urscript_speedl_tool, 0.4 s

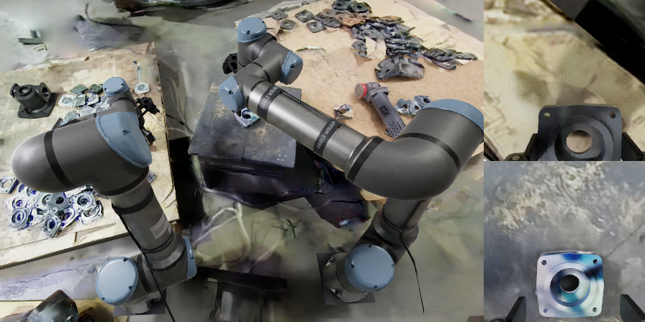R 23 760 638, 0 100 0, 79 0 61, 88. L -412 974 653, 0 100 0, 78 0 -62, 76. Camera 1011, 0 87 49, 100 0 0

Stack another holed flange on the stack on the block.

speedl(in_tool([0.001, 0.002, -0.006, 0.00, 0.00, 0.00]), a=5) # right
rq_move(0) # right
speedl(in_tool([0.001, -0.001, -0.002, 0.00, 0.00, 0.00]), a=5) # left
rq_move(102) # left
